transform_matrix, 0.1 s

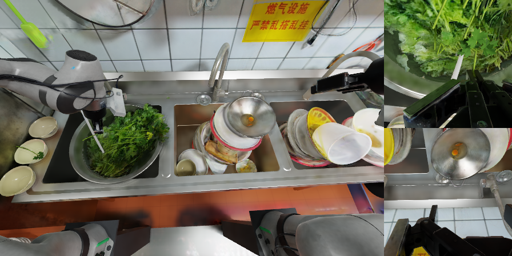R 353 -404 634, 51 2 -86, -1 100 1, 88. L 414 359 344, -15 28 -95, -95 -31 6, 5. Camera 74 -3 937, 50 -6 -87, -6 -100 3
right matrix: -0.858 -0.010 0.514 0.353 -0.002 1.000 0.017 -0.404 -0.514 0.013 -0.858 0.634; gripper: 0.088
left matrix: 0.282 -0.948 -0.149 0.414 -0.908 -0.314 0.276 0.359 -0.308 0.057 -0.950 0.344; gripper: 0.005

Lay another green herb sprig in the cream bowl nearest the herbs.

left matrix: 0.283 -0.948 -0.144 0.412 -0.910 -0.313 0.273 0.359 -0.304 0.054 -0.951 0.346; gripper: 0.004
